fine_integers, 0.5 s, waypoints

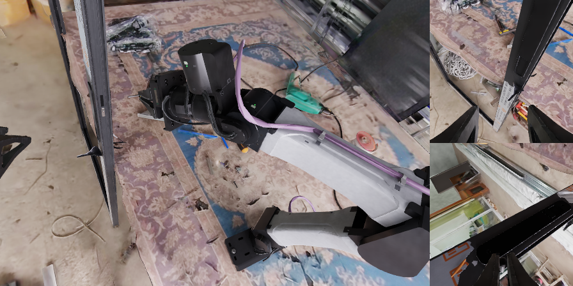R 339 -33 313, 70 52 -49, -57 0 -82, 6. L 310 198 297, 60 -56 -57, -68 -74 2, 38. Camera 22 23 675, 40 -36 -84, -38 -90 20
33935,-3265,31319,-16857,12557,-3550,583,31005,19771,29699,23458,-9045,12117,3841

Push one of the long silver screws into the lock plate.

36273,-3381,31519,-16308,12069,-3912,0,30945,19767,29617,23468,-9027,12085,3802
